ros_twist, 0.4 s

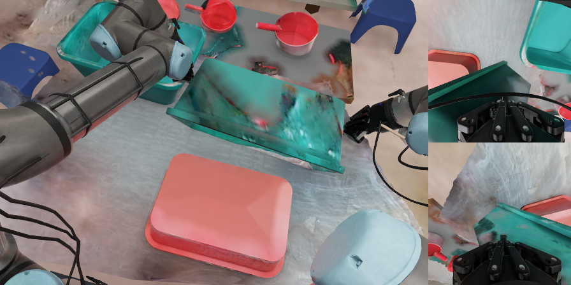R 592 -282 259, 16 47 -87, -95 32 0, 0. L 636 157 262, 6 -49 -87, 99 12 0, 0. Camera -6 1 956, 55 6 -84, 24 -97 9

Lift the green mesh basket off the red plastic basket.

right_twist: {linear: {x: 0.026, y: -0.002, z: 0.002}, angular: {x: 0.00, y: 0.00, z: 0.00}}
right_gripper: {position: 0.000}
left_twist: {linear: {x: 0.026, y: -0.003, z: 0.002}, angular: {x: 0.00, y: 0.00, z: 0.00}}
left_gripper: {position: 0.000}
